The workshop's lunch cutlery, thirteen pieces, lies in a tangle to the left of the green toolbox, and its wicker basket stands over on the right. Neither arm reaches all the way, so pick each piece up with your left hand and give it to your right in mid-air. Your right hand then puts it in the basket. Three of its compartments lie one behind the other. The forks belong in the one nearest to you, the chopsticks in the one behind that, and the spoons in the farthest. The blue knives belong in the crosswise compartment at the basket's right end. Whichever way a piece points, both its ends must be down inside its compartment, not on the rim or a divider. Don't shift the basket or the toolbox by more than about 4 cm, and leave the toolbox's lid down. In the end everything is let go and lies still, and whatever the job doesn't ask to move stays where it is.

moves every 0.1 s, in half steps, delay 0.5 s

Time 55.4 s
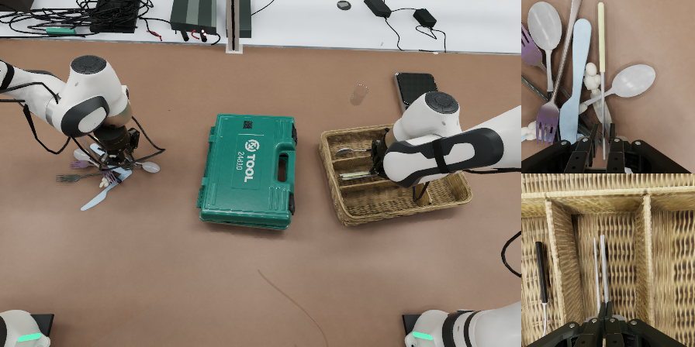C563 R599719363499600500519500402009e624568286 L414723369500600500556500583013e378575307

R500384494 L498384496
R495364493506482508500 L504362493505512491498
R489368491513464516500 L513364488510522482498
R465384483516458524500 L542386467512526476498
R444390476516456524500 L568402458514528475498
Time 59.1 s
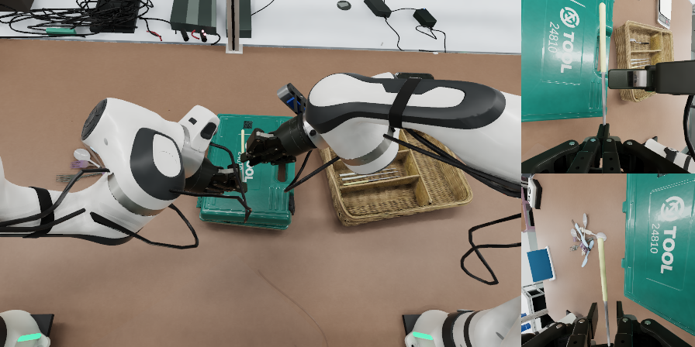C563 R501667341430571497571570501026e612563267 L502668324570570511570429503003e394553262

hold
R500502500500502500473
R499500502500502500473
R500500500500500500476
R500500500500500500487
R502500501500500500495
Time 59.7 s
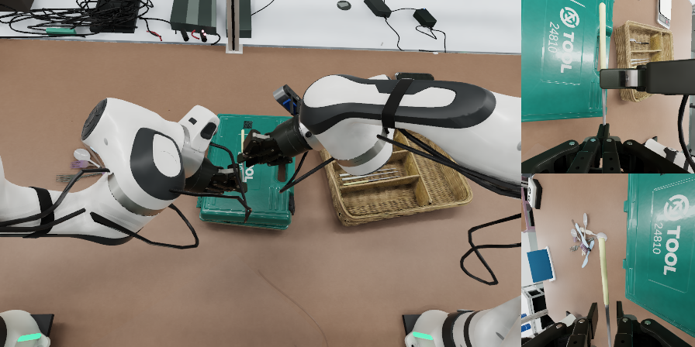C563 R500668341430571497571570501026e611563268 L502668324570570511570429503003e394553262

R502500501500500500495
R502500501500500500495
hold
L500500500500500500536
L500500500500500500536
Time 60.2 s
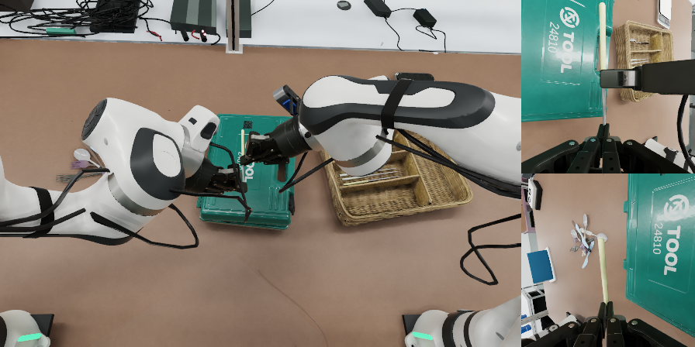C563 R499668341430571498571570501005e611563268 L502668324570570511570429503003e394553262

L487486497500500500533
L474474496500500500524
R519500503 L433454495496496505515
R537500506 L405444497495492509506
R585502518494516492495 L382478517490484518500
R617502524487532484495 L383518534485476524500
R636506522483544477495 L388552554481474528500
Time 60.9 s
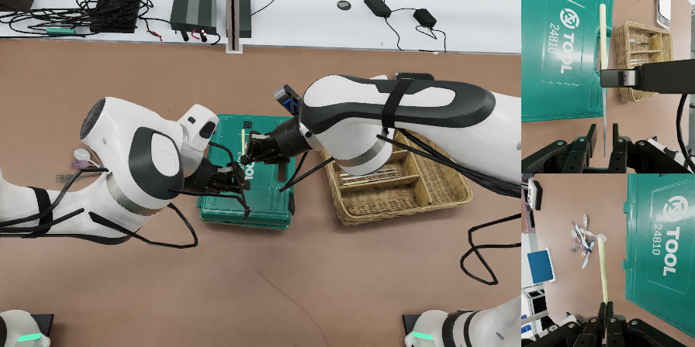C563 R500668341430571498571570501005e612563267 L500666324571570511570429502033e393552257

R633510520480550475495 L392548558482474527500
R634520526479552472495 L392548552483474525500
R632524527479552472495 L392550549485474527500
R632528527478552473495 L392550552485474527500
R634532526479552472495 L395550555483474525500
